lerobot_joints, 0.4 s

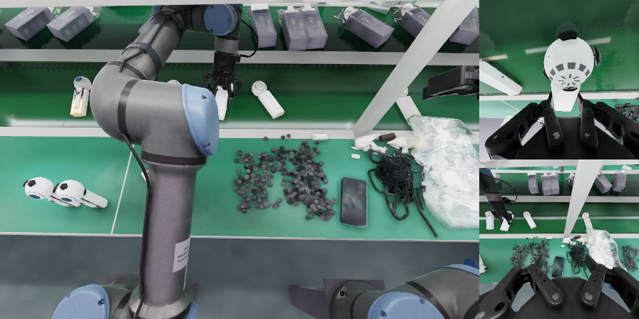R joints -71 -55 -112 -77 81 16, 377 -363 416, 47 -1 -88, 0 -100 1, 88. L joints -98 -146 -44 -112 94 -3, 653 90 58, -53 14 -84, -14 -99 -7, 50. Camera 77 0 752, 44 2 -90, 2 -100 -1
{"right_j1.pos": -71.3, "right_j2.pos": -54.7, "right_j3.pos": -111.6, "right_j4.pos": -77.4, "right_j5.pos": 80.9, "right_j6.pos": 15.9, "right_grip.pos": 100, "left_j1.pos": -98.4, "left_j2.pos": -146.3, "left_j3.pos": -44.3, "left_j4.pos": -112.3, "left_j5.pos": 93.7, "left_j6.pos": -3.5, "left_grip.pos": 58}

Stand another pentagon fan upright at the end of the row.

{"right_j1.pos": -71.3, "right_j2.pos": -54.7, "right_j3.pos": -111.6, "right_j4.pos": -77.4, "right_j5.pos": 80.9, "right_j6.pos": 15.9, "right_grip.pos": 100, "left_j1.pos": -97.1, "left_j2.pos": -141.4, "left_j3.pos": -53.3, "left_j4.pos": -113.3, "left_j5.pos": 97.7, "left_j6.pos": -20.3, "left_grip.pos": 11}
